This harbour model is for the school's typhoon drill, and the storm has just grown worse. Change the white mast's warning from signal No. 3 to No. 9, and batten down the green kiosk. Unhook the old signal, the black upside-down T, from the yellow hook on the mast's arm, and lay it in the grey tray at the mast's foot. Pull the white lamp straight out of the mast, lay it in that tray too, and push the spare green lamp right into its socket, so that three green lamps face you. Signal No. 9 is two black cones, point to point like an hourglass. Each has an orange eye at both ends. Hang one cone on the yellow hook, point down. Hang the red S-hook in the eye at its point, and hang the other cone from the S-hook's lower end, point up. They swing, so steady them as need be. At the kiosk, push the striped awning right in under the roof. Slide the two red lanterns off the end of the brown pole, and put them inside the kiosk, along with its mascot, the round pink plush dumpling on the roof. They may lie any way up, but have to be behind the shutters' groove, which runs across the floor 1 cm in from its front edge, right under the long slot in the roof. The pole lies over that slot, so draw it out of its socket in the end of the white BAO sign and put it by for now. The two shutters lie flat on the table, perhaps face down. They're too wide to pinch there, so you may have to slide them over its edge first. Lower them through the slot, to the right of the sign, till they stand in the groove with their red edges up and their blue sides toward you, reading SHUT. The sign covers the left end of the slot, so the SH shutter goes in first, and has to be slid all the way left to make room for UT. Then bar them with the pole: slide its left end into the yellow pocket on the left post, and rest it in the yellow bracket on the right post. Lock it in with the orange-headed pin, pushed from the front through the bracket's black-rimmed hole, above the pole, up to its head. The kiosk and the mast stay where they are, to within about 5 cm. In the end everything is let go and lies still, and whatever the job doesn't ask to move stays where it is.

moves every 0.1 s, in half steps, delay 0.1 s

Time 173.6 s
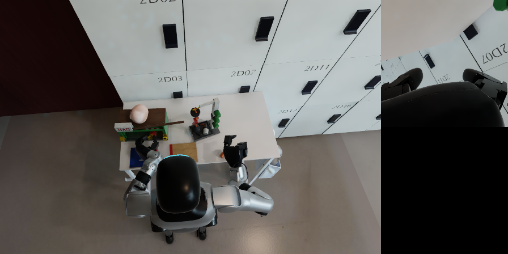C563 R549738356547539579439449561058e561720288 L444751370522520595404522518029e438732296

L494512546
L492510550
L498512530
L500512524
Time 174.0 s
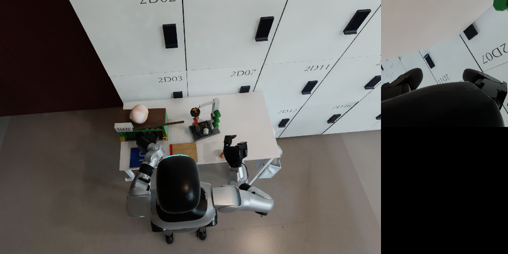C563 R549738356547539579439449561058e561720288 L443752379523520595404522518029e442731303

L502510526
L504506522
L503508516
L503506516
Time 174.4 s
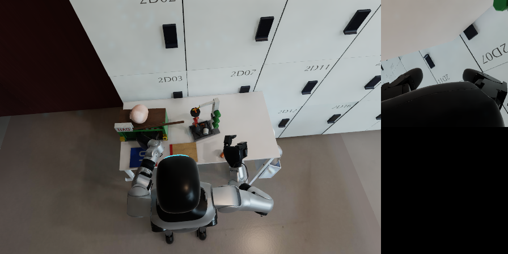C563 R549738356547539579439449561058e561720288 L442753383522521595404522517029e444729307

L505504518
L503504514
L505502512
L505502514
